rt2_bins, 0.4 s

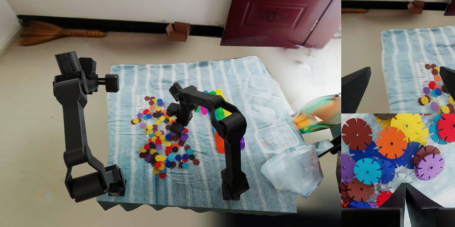R 314 -41 10, 2 2 -100, 88 -47 1, 0. L 333 296 299, 78 -2 -63, -2 -100 1, 86. Camera -184 8 862, 55 2 -83, 3 -100 0

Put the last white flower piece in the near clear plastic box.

0 133 119 128 128 129 128 255 128 128 128 128 128 128 0
